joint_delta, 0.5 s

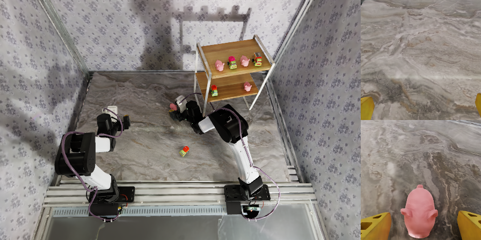R joints 32 133 65 44 -7 -3, 466 18 20, 70 60 -40, 64 -77 -2, 63. L joints 2 90 22 40 1 1, 378 329 70, 87 5 -48, 5 -100 -1, 93. Camera -167 0 959, 51 -1 -86, -1 -100 0

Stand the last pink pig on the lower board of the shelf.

R504519520507497493501
